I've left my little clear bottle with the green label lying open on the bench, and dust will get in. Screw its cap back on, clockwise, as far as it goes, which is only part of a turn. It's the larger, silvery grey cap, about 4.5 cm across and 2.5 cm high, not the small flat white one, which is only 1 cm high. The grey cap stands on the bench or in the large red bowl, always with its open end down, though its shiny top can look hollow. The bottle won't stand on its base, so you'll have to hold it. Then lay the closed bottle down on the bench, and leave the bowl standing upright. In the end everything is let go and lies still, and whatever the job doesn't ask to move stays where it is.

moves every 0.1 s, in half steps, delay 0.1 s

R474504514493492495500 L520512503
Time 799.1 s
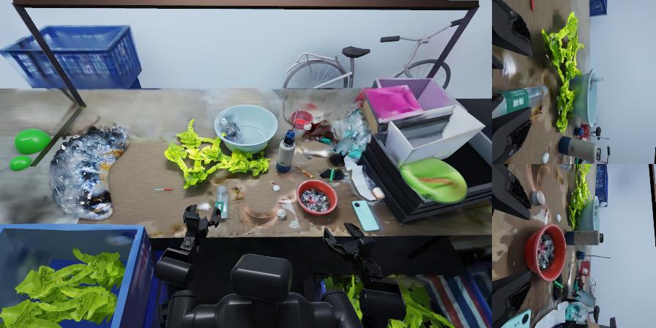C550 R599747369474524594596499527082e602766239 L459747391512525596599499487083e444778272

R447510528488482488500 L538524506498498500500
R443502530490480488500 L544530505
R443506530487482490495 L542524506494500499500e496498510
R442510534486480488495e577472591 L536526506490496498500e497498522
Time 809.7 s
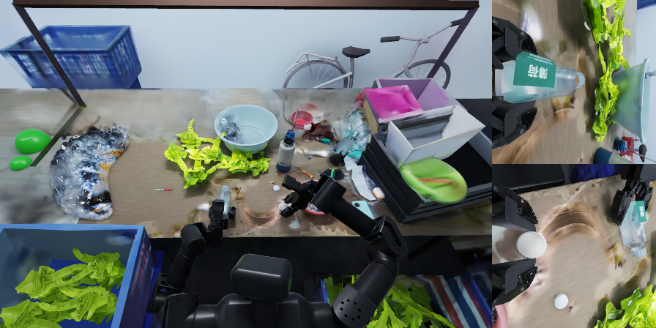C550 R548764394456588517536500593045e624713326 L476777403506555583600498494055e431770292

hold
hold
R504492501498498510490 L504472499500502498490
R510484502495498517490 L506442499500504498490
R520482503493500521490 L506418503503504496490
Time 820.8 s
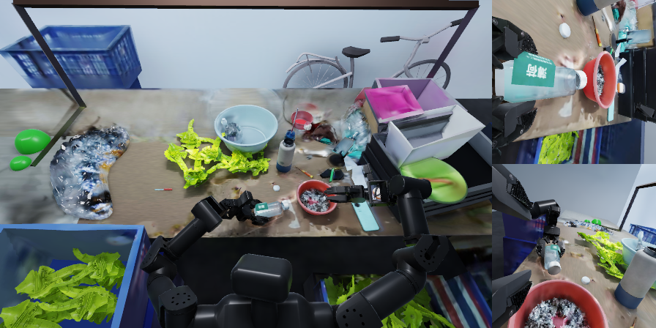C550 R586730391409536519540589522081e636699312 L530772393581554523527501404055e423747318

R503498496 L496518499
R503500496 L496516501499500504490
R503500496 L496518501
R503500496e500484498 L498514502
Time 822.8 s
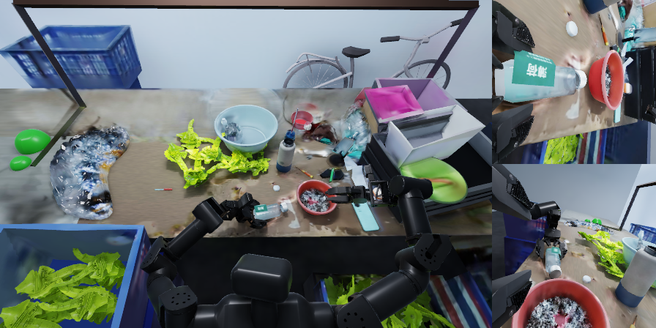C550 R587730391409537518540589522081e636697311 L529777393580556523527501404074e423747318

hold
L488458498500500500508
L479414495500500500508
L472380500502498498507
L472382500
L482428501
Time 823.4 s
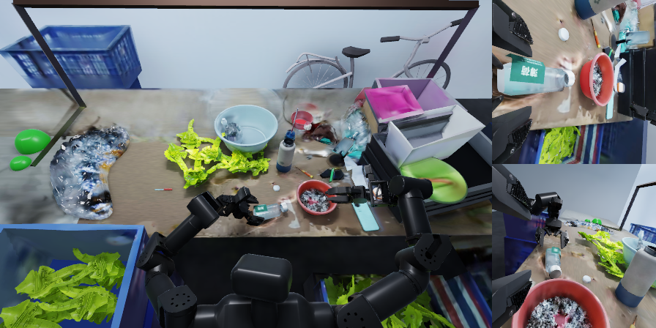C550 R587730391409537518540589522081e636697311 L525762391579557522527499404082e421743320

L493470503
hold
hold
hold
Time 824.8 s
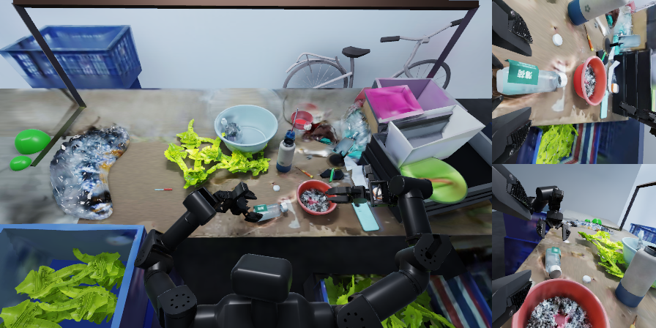C550 R587730391409537518540589522081e636697311 L524756391580556523528501404082e421740322

done
